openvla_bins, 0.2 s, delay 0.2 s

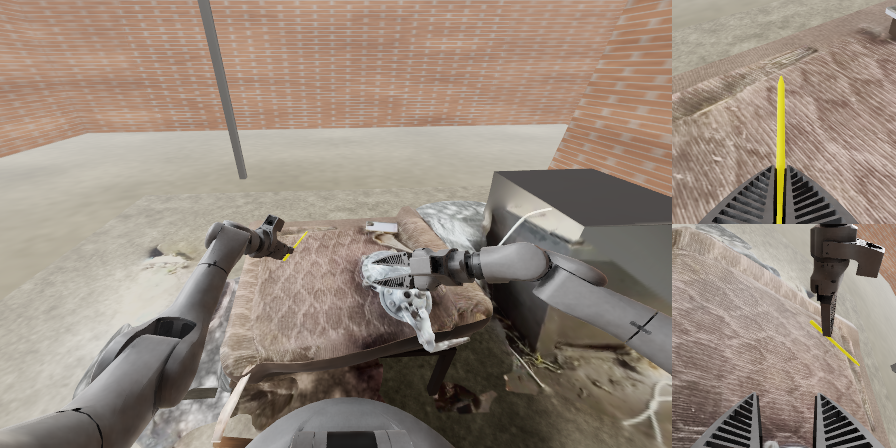R 117 135 684, -71 19 68, -1 -96 26, 43. L -175 97 938, 26 18 95, 91 29 -31, 6. Base. Camera 754, -1 -84 -54

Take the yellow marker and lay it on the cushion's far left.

128 128 128 128 128 128 93 128 140 137 127 127 126 0 128 128 128
